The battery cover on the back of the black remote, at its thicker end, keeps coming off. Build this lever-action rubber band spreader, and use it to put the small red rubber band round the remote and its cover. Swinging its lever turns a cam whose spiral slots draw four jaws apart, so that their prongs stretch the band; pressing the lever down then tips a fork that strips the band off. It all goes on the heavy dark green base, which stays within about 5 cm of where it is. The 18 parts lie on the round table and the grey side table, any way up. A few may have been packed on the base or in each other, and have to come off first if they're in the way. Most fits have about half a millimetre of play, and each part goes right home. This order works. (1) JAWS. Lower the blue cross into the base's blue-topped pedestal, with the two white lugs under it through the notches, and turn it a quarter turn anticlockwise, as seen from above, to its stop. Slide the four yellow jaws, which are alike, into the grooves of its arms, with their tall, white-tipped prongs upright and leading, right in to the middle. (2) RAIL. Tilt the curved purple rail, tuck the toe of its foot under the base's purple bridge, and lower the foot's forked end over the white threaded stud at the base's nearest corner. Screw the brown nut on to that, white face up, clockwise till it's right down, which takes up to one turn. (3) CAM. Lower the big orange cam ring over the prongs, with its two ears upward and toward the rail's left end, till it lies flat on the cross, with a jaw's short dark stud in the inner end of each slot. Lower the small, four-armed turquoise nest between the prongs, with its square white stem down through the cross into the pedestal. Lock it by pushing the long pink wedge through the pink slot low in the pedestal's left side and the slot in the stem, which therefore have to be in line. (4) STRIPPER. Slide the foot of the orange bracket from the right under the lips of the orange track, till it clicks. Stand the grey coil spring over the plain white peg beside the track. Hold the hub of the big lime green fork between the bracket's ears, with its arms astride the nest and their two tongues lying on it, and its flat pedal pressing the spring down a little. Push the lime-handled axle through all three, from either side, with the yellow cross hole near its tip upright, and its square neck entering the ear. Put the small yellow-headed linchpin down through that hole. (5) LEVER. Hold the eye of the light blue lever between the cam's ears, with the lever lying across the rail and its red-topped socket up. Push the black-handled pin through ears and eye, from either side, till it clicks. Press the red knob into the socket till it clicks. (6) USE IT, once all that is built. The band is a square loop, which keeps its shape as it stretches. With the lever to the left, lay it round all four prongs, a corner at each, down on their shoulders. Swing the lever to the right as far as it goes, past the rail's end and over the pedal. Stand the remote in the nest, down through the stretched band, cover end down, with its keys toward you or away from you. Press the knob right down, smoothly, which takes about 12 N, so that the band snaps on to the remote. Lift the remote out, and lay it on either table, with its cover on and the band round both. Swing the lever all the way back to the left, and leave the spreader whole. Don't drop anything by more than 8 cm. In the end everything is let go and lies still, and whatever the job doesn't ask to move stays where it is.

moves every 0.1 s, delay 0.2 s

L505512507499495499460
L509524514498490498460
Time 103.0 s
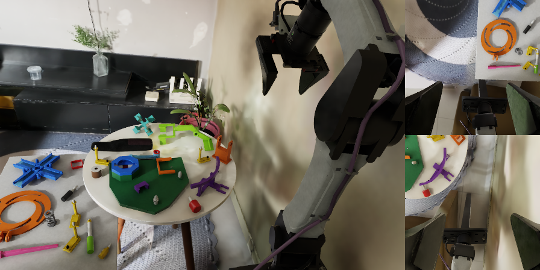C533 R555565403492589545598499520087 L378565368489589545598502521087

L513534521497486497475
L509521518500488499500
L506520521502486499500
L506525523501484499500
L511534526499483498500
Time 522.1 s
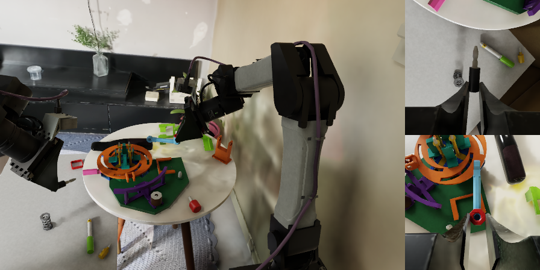C533 R496615417413550498502507600019 L431622371549581531575478438013

R499473479510521503490 L529487513502520491490
R500476479509521504490 L531488515502520491490
R498477479508522504490 L534488518502520490490
R497477479508524504490 L536488520501521490490
R497478485508522504490 L532488519501519491490
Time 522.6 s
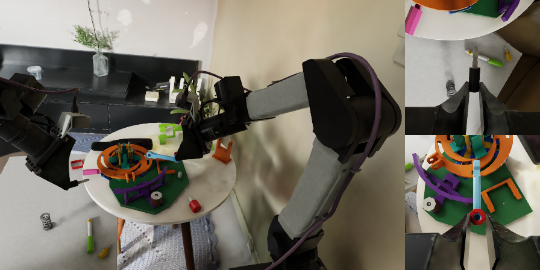C533 R497615399417553515522507597019 L439621373560579517560470426013

R493477486508525504490 L531499514501521490490
R490478488507529504490 L529509508499523489490
R485480485506532504490 L522508504499518490490
R484479488506535505490 L516501502501512492490
R482478495506538506490 L510490500504507493490
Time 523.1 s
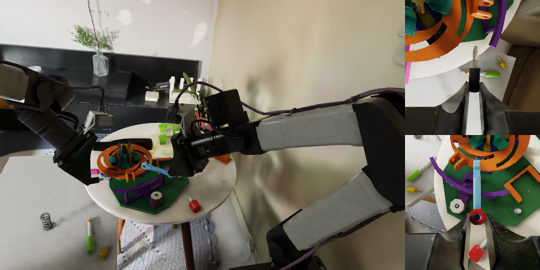C533 R494615386422555531539505592019 L448623378566575501542464417013

R481479499506540507490 L509487503505504493490
R480478502506541507490 L509487504505504494490
R479476505506540508490 L508487504504503494490
R487476510506534508490 L507488504504502496490
R493477511506532507490 L505491503503501497490
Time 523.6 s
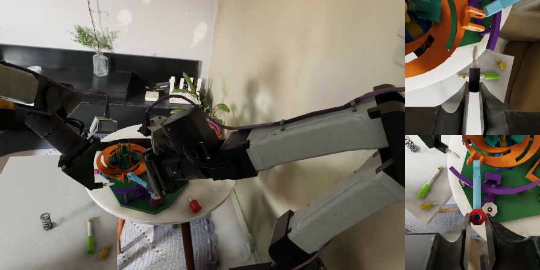C533 R484616372437558551563500578019 L450626378569573493534460415013

R495478509505529507490 L503494502
R493478506505526506490 L502494502
R493479502505521506490 L501495502
R497481504505519506490 L500496502
R500484505505517505490 L500497502
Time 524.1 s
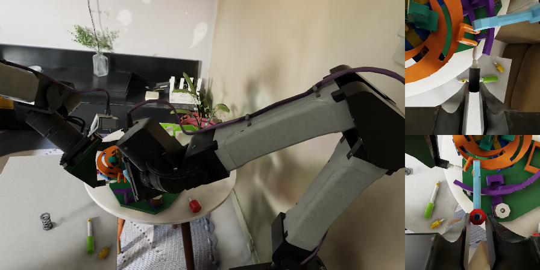C533 R478615370454556569582498557020 L452624378571570493531460414013

R501486504505516505490 L500499502
R500486503505514505490
R500487502504513505490
R500487503504512504490
R501487504504509503490
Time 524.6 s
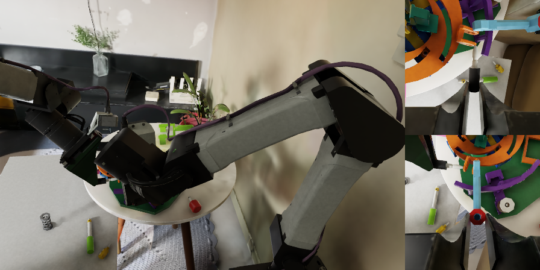C533 R476616368465555576590498543020 L452623378571570494531461413013

R502486505504507502490
R503486505504505502490
R502486506504504502490
R502486506505504502490
R500486505504503502490
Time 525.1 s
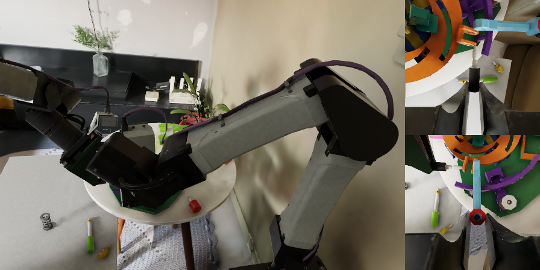C533 R476616367469554578593500538020 L452623378571570494531461413013

R498487504503502503490
R498490502502501503490
R500494501
R500495500
R499496500
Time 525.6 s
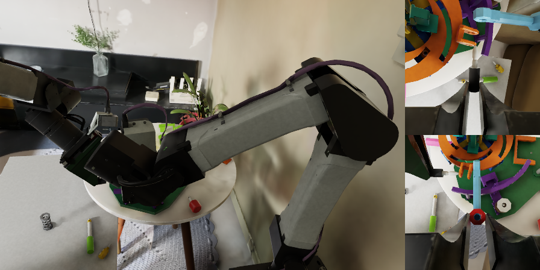C533 R476614369471551581594498535020 L452623378571570494531461413013

R499497500
hold
hold
hold
hold
